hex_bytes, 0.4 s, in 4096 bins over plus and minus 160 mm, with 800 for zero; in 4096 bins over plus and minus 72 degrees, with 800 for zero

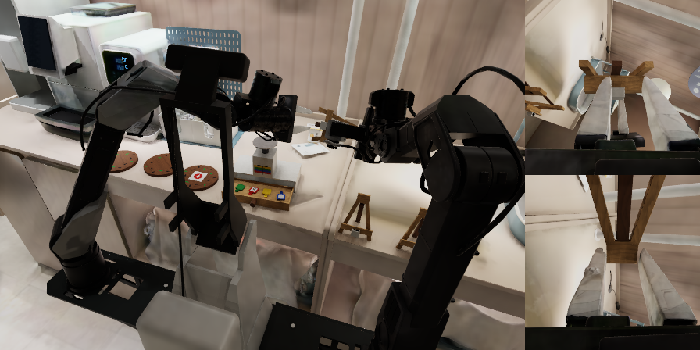R 244 387 700, 3 42 91, 19 -90 40, 31. L 108 361 720, 74 33 59, 10 -92 39, 34. Camera 652, 0 59 81, 100 0 0

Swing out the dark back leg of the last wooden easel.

86084B7F27F78397B0CB67FD8047FE800800800A80
